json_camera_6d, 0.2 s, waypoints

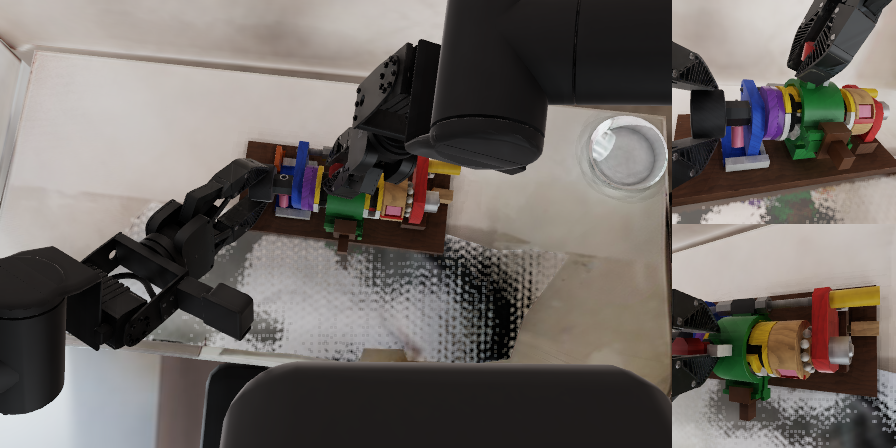R 2 -52 770, -34 19 92, -13 96 -25, 20. L -96 -48 818, 55 -53 65, -8 74 67, 44. Camera 855, 0 -21 -98
{"right": {"position": [0.002, -0.052, 0.770], "rotation": [0.933, 0.201, 0.299, -0.128, 0.961, -0.246], "gripper": 0.020}, "left": {"position": [-0.096, -0.048, 0.818], "rotation": [0.831, 0.418, -0.366, -0.077, 0.739, 0.669], "gripper": 0.044}}

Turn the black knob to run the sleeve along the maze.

{"right": {"position": [0.001, -0.053, 0.770], "rotation": [0.932, 0.201, 0.302, -0.128, 0.961, -0.244], "gripper": 0.000}, "left": {"position": [-0.095, -0.048, 0.818], "rotation": [0.831, 0.418, -0.367, -0.077, 0.740, 0.668], "gripper": 0.075}}
